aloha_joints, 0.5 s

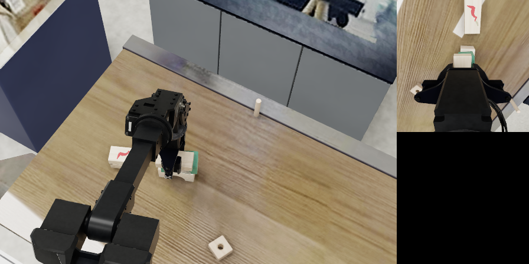R joints 16 18 10 1 60 -96, 336 96 73, 1 1 -100, 93 36 2, 33. Camera 7 -125 841, 44 24 -87, 47 -88 0
[0.281, 0.318, 0.181, 0.017, 1.049, -1.672, 0.59]

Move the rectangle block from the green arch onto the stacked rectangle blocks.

[0.367, 0.309, 0.132, 0.018, 1.113, -1.588, 0.38]
